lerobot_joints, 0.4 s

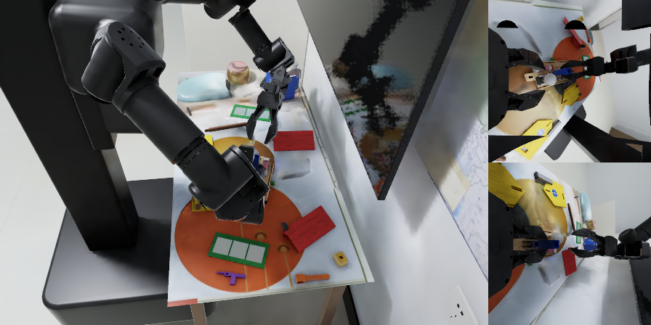R joints -56 -40 128 -85 -50 -30 -5, 318 4 85, 26 83 -49, 95 -30 0, 22. L joints -73 38 -123 -63 37 -31 -53, 340 112 120, -35 -59 -73, -86 50 0, 56. Camera 194 -895 1032, 7 70 -71, 100 -9 0
{"right_j1.pos": -55.9, "right_j2.pos": -40.0, "right_j3.pos": 128.3, "right_j4.pos": -84.6, "right_j5.pos": -50.4, "right_j6.pos": -30.3, "right_j7.pos": -5.0, "right_grip.pos": 20, "left_j1.pos": -73.4, "left_j2.pos": 38.1, "left_j3.pos": -122.9, "left_j4.pos": -63.2, "left_j5.pos": 37.4, "left_j6.pos": -31.0, "left_j7.pos": -53.5, "left_grip.pos": 52}

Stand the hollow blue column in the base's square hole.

{"right_j1.pos": -55.4, "right_j2.pos": -39.6, "right_j3.pos": 128.2, "right_j4.pos": -83.8, "right_j5.pos": -50.6, "right_j6.pos": -30.6, "right_j7.pos": -4.8, "right_grip.pos": 0, "left_j1.pos": -73.4, "left_j2.pos": 38.1, "left_j3.pos": -122.9, "left_j4.pos": -63.2, "left_j5.pos": 37.4, "left_j6.pos": -31.0, "left_j7.pos": -53.5, "left_grip.pos": 53}
